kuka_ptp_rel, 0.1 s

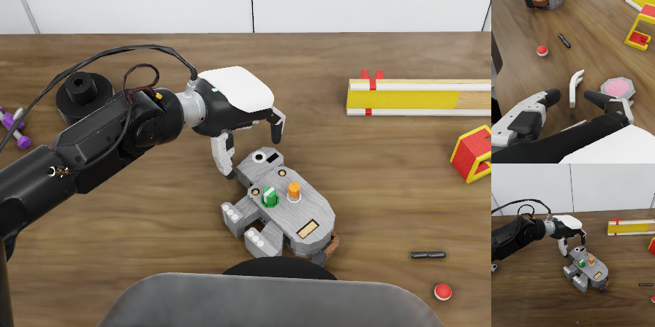R joints 13 -13 -36 -32 -35 18 54, 301 -348 45, 42 66 -62, 85 -53 1, 31, tips -5 115 184, -5 165 178, -14 122 115, -33 124 111, -52 127 109. L joints -49 27 -60 22 16 -5 -23, 510 32 56, -22 -19 -96, 65 -76 0, 76, tips 9 92 185, 8 186 179, 17 123 114, 36 124 110, 55 127 108. Camera -5 -6 864, 52 5 -85, 0 -100 -6

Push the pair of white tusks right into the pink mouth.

R: PTP_REL {A1 -0.06, A2 0.02, A3 -0.05, A4 0.23, A5 0.05, A6 -0.02, A7 0.07}
R: GRIP(30.8)
L: GRIP(83.9)
